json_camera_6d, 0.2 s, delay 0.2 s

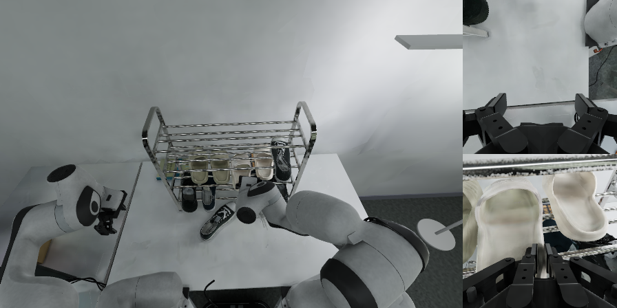R 91 145 1027, 12 -22 97, 99 8 -10, 9. L -444 261 798, 5 64 76, -5 77 -64, 85. Camera 1135, -2 -65 -76
{"right": {"position": [0.091, 0.145, 1.027], "rotation": [0.058, -0.972, -0.228, 0.991, 0.083, -0.101], "gripper": 0.009}, "left": {"position": [-0.444, 0.261, 0.798], "rotation": [0.998, 0.010, -0.070, -0.052, 0.766, -0.640], "gripper": 0.085}}

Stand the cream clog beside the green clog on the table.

{"right": {"position": [0.096, 0.168, 1.006], "rotation": [0.059, -0.971, -0.230, 0.991, 0.085, -0.102], "gripper": 0.000}, "left": {"position": [-0.444, 0.260, 0.798], "rotation": [0.998, 0.009, -0.070, -0.051, 0.766, -0.641], "gripper": 0.085}}
